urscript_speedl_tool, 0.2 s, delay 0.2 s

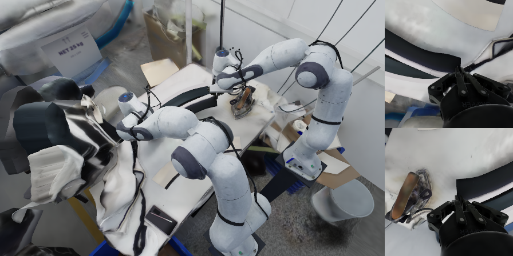R 155 1000 923, 1 100 3, -100 1 -1, 9. L -285 998 618, 2 100 4, -43 5 -90, 9. Camera 1139, 0 83 56, 100 0 0

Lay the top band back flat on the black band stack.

speedl(in_tool([-0.103, 0.030, -0.004, 0.00, 0.01, -0.09]), a=5) # right
rq_move(255) # right
speedl(in_tool([-0.026, -0.059, -0.002, 0.02, -0.01, -0.07]), a=5) # left
rq_move(255) # left
